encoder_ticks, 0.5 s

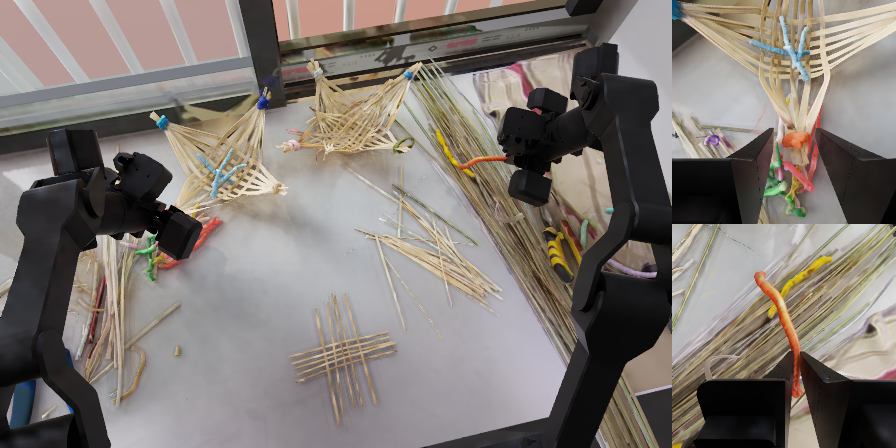R joints -23 138 127 -68 -18 -85, 493 -388 67, 30 21 -93, 86 -47 17, 4. L joints 2 126 105 -48 19 42, 510 194 74, 35 -32 -88, -69 -73 -1, 35. Camera 149 -4 753, 39 -8 -92, -21 -98 0
1781,3618,3496,1278,1846,1086,4,2075,3481,3247,1498,2268,2526,35

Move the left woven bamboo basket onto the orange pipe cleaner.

1781,3618,3496,1278,1846,1086,0,2084,3464,3246,1479,2271,2534,0
